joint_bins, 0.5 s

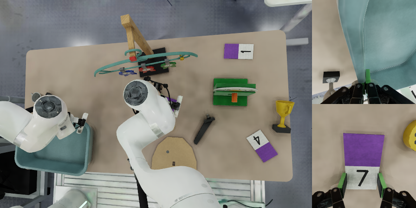R joints 41 23 -8 -108 4 131 140, 527 -50 8, 0 0 -100, -96 29 0, 61. L joints -49 -1 31 -131 29 108 66, 432 380 74, -15 53 -84, -97 6 22, 4. Camera 467 -210 860, 5 19 -98, 1 -98 -19

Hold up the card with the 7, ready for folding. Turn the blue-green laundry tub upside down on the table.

128 119 128 131 126 116 130 60 128 128 128 128 128 128 128 1
